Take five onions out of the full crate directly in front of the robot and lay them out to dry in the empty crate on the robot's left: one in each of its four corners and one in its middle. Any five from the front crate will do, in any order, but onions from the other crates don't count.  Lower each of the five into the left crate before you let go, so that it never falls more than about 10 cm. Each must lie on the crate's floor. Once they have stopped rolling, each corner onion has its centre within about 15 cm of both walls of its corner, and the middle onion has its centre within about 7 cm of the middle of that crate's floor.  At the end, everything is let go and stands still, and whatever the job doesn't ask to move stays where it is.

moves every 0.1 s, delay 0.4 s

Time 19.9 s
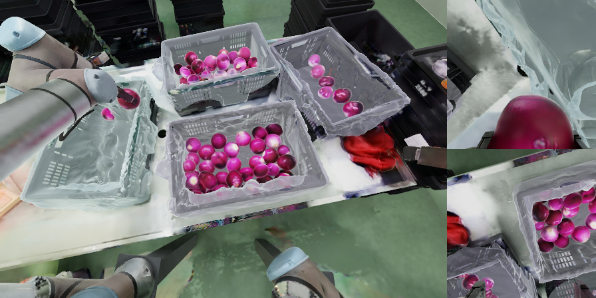C568 R590571276500588547400497507088 L395632360521595522418505557076

L456602538499508499490
L477609533500505499490
L494612530500503499490
L505601524
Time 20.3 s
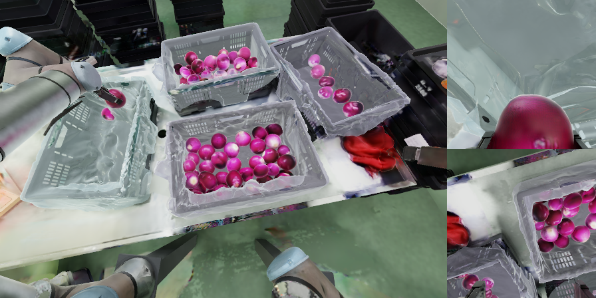C568 R590571276500588547400497507088 L373647371524595519425506566076

L512590519
L514570514
L513554510
L511541508
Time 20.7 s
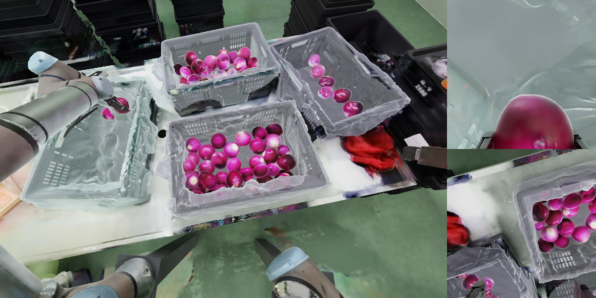C568 R590571276500588547400497507088 L367673378525595518428506569076

L510533506
L507522505
L505514503
L503507502500500500514
